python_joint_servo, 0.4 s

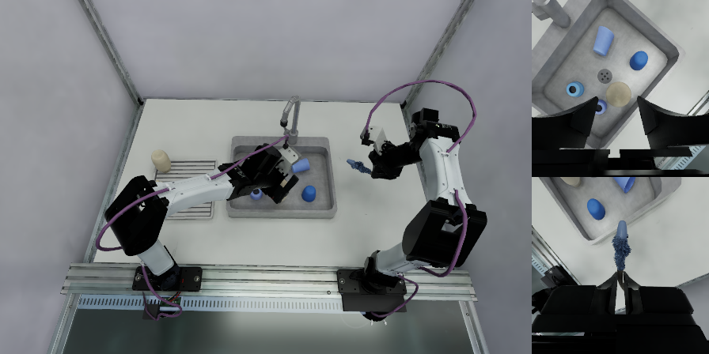R joints -14 86 78 -72 -32 -71, 286 -312 184, 26 48 -84, 87 -49 -1, 11. L joints -50 94 62 -11 0 0, 278 -24 120, 47 -55 -69, -76 -65 0, 78. Camera -169 15 931, 50 0 -86, 1 -100 1
right.servo_j([-0.243, 1.497, 1.353, -1.263, -0.564, -1.247])
right.gripper.move(0.011)
left.servo_j([-0.874, 1.636, 1.075, -0.195, -0.004, 0.001])
left.gripper.move(0.078)

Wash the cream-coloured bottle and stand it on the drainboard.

right.gripper.move(0.000)
left.servo_j([-0.881, 1.746, 1.042, -0.065, -0.016, -0.003])
left.gripper.move(0.077)
